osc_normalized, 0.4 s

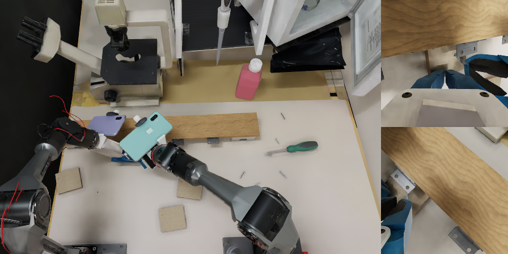R 315 82 38, 37 33 -87, 68 -73 1, 3. L 312 129 24, 2 -60 -80, -7 -80 60, 2. Camera 31 -43 973, 38 -2 -92, -4 -100 1

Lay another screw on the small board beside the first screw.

[0.006, 0.004, -0.036, 0.000, 0.000, 0.000, 0.98, -0.001, 0.001, 0.000, 0.000, 0.000, 0.000, 0.97]
